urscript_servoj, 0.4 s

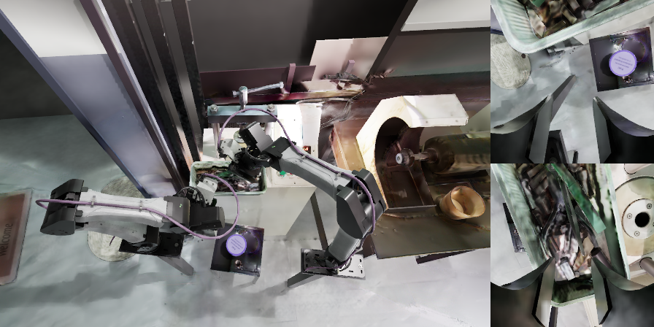R joints 49 101 78 -36 -16 -29, 251 25 112, 12 56 -82, 99 -14 5, 41. L joints -80 63 35 -52 -37 -60, 107 158 63, 62 -3 -78, -22 -96 -14, 45. Camera -165 -10 936, 48 3 -88, 11 -99 2
servoj([0.8537, 1.7560, 1.3545, -0.6219, -0.2734, -0.5114]) # right
rq_move(134) # right
servoj([-1.3897, 1.0985, 0.6186, -0.9095, -0.6519, -1.0516]) # left
rq_move(122) # left

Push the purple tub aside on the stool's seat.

servoj([0.8587, 1.6635, 1.3098, -0.6000, -0.1678, -0.3112]) # right
rq_move(131) # right
servoj([-1.5545, 1.3306, 0.5374, -0.6929, -0.7350, -1.2400]) # left
rq_move(125) # left
